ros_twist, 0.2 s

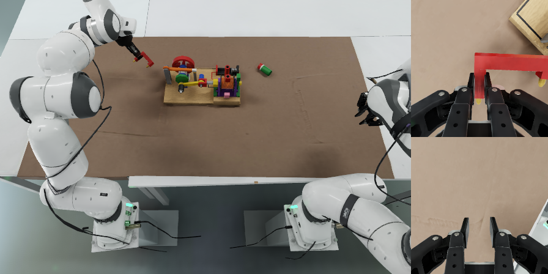R 296 -577 181, 4 2 -100, -97 -26 -4, 32. L 682 346 113, 7 -23 -97, -77 -63 9, 14. Camera -179 1 1049, 42 2 -91, 0 -100 -2

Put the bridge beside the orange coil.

right_twist: {linear: {x: 0.027, y: 0.131, z: 0.039}, angular: {x: 0.12, y: -0.10, z: 0.36}}
right_gripper: {position: 0.032}
left_twist: {linear: {x: -0.081, y: -0.088, z: 0.076}, angular: {x: -0.27, y: -0.11, z: -0.23}}
left_gripper: {position: 0.000}
